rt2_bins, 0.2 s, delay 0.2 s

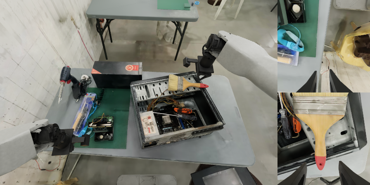R 628 -260 264, 0 0 -100, 99 -15 0, 47. L 286 369 177, 0 1 -100, -100 -7 0, 19. Base. Head 0 58. Camera 160 59 840, 53 0 -85, 0 -100 -1

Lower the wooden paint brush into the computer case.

0 124 132 106 128 130 126 123 128 128 128 128 128 128 199 128 128 128 128 128
